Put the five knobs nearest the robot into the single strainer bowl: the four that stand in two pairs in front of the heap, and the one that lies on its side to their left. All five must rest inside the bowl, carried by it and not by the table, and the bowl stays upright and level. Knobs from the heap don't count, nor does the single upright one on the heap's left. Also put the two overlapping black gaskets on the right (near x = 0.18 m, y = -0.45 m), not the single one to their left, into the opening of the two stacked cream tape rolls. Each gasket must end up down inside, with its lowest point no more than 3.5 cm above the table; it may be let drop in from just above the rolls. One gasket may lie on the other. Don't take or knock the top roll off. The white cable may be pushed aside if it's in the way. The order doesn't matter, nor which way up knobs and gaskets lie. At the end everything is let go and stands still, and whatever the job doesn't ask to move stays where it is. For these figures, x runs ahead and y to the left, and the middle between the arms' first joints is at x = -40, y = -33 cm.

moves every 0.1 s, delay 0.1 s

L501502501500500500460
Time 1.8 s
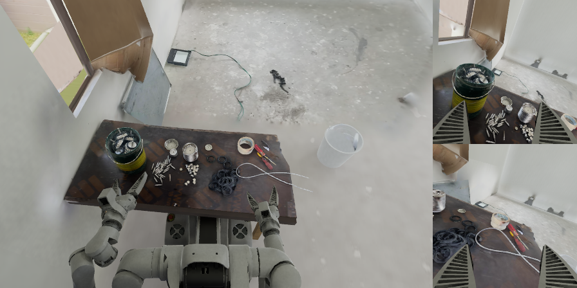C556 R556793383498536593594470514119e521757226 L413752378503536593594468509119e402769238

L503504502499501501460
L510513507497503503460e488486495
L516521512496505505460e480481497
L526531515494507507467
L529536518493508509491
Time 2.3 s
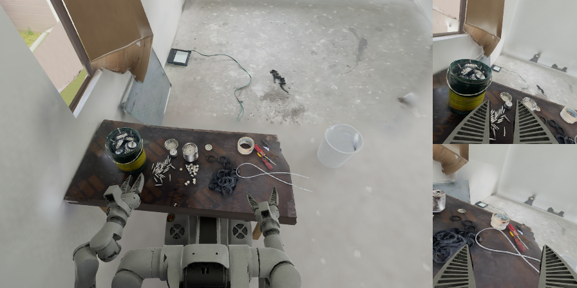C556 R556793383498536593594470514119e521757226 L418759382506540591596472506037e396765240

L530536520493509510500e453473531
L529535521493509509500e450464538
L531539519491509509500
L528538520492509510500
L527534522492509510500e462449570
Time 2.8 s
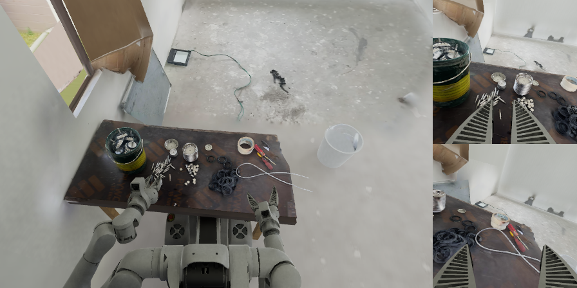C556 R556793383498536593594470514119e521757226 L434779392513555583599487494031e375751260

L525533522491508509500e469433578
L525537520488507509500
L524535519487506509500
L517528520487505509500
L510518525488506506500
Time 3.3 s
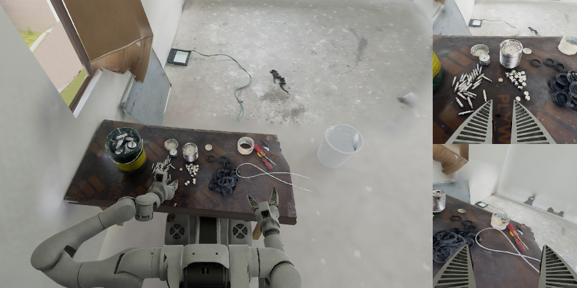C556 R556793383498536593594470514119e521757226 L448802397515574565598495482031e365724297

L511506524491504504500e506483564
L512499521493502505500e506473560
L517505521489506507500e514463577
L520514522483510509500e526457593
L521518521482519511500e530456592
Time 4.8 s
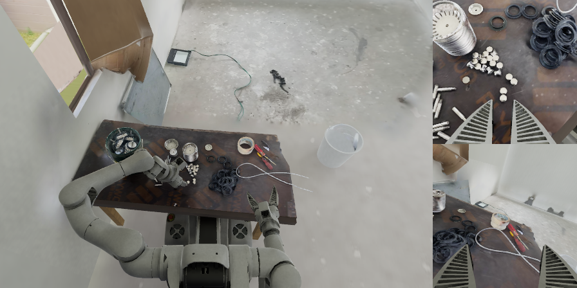C556 R556793383498536593594470514119e521757226 L459822406525594525572500430031e379710341

hold
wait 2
L500503501
L501505502
L504511503
L506516504
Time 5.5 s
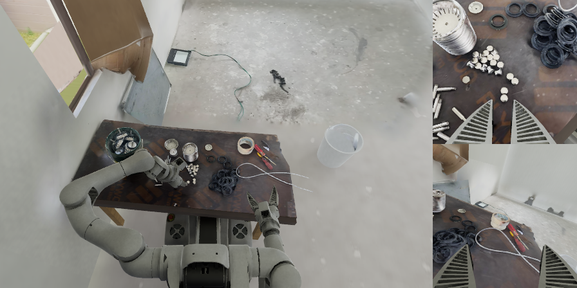C556 R556793383498536593594470514119e521757226 L459824406524594525572500430031e379711342

L507518504
L507517503
L506515502
L505513501
L503509500
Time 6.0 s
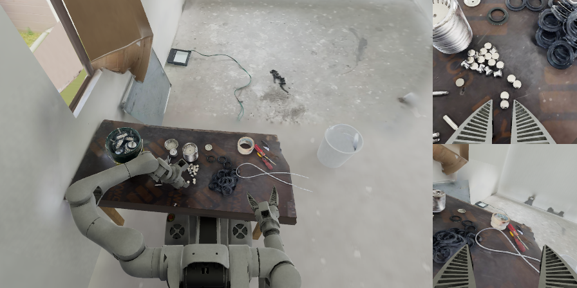C556 R556793383498536593594470514119e521757226 L461831408524594525572500430031e382715345

L503507500
L502504500
L502502500
L502501500e503496503
L502501500e503496503
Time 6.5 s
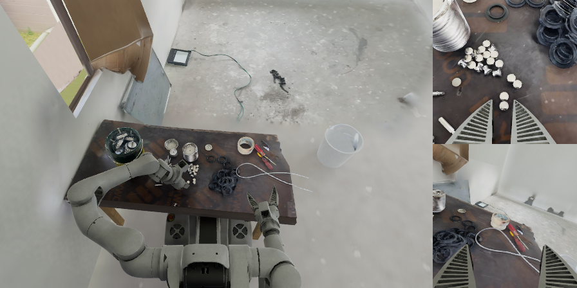C556 R556793383498536593594470514119e521757226 L461834408524594524572500430031e382716345

L503496504501500500495
L503497502500500500495
L502499501500500500494
L501499500500500500494
L501500499500500500494
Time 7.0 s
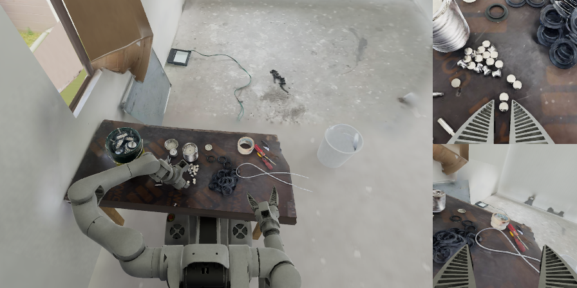C556 R556793383498536593594470514119e521757226 L462834409524594525572500430024e383715346

L501500499500500500494
L501500499500501500494
L502500499499501499494
L501500499500500500495
L500499500500500500495
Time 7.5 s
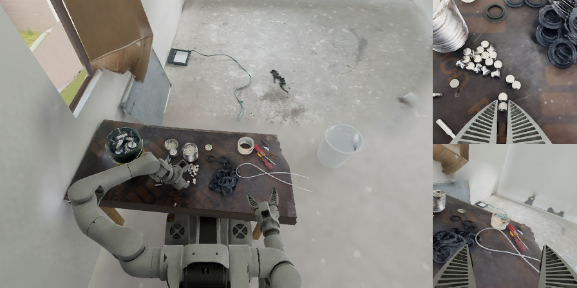C556 R556793383498536593594470514119e521757226 L462834409524594525572500430014e383715346

L501499499500500500495
L501500499500500500507
hold
hold
hold
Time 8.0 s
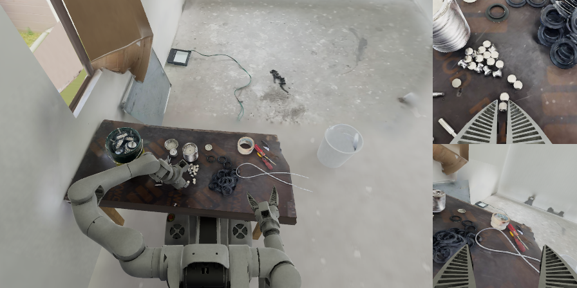C556 R556793383498536593594470514119e521757226 L462834409524594525572500430014e383715346

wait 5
L500496500
L500493500
L497480504
L494467509501499500500
L484468528503495500500
L474475542504491499500
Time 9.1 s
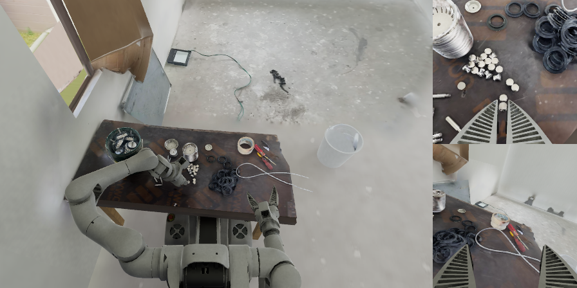C556 R556793383498536593594470514119e521757226 L461825410525594525572499431014e382711345

L469486550503489499500
L467493553504489499500
L470495553504489499500
L472495553504489498500
L477497554504489498500e510509511
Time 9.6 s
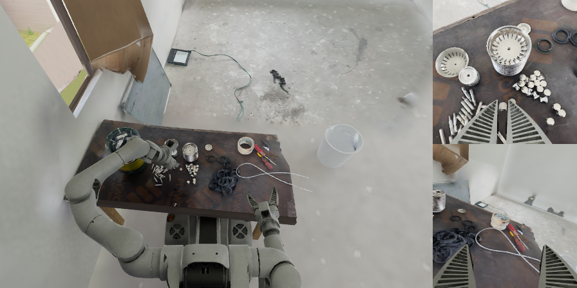C556 R556793383498536593594470514119e521757226 L447820435522591535584501446014e384709347

L481498555504488498500e514512514
L485506550503488498500
L489504552504487498500
L493505552504488498500
L494510549504489498500
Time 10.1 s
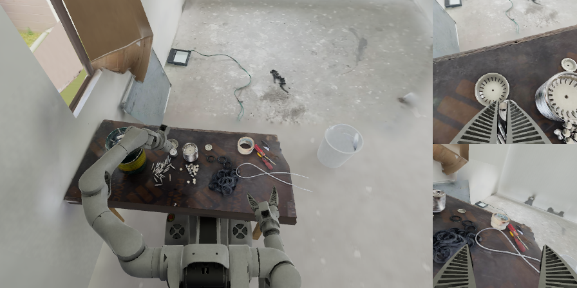C556 R556793383498536593594470514119e521757226 L438819462516588546594501465014e392713354

L497521536503493498500
L499530523501496499500
L500528511
L502521505e510516504
L500513502e504512501
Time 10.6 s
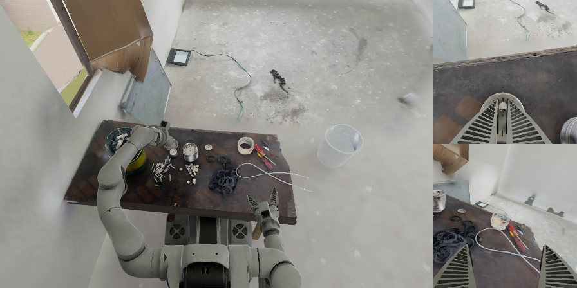C556 R556793383498536593594470514119e521757226 L437828477514585550597500474014e404718362

L499513496
L498506498
L498503499
L498502500
L497502500
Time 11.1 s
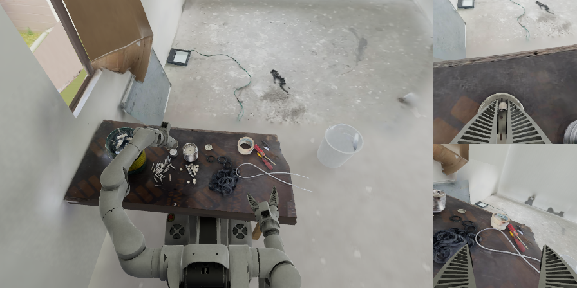C556 R556793383498536593594470514119e521757226 L437831477514585550597499474014e405721362

L497502499
L497501499
L497501500
L496502500
L496502500
L497501500
L497501500
L497501500
L497501500
L497502500
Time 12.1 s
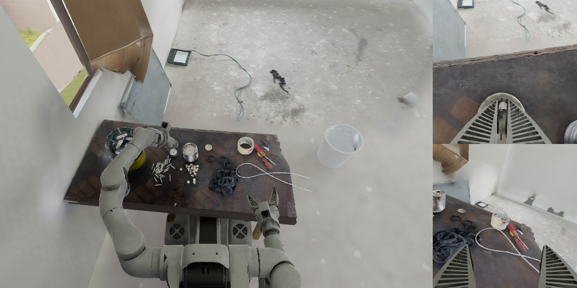C556 R556793383498536593594470514119e521757226 L437831477514586550597499474014e405721362

L499501499
hold
hold
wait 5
L500500500500500500514
L500500500500500500512
